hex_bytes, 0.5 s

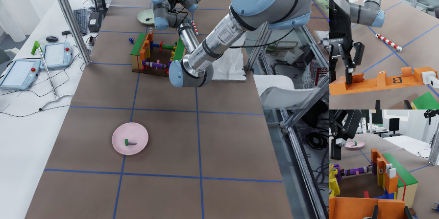R -16 825 1406, -48 46 -75, -84 1 54, 41. L 46 768 1269, 28 79 54, 80 13 -59, 40. Camera 1026, 0 82 58, 100 0 0

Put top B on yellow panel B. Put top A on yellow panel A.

8007F97FE7FE7FB800FF784C7B68697B986C7638AB
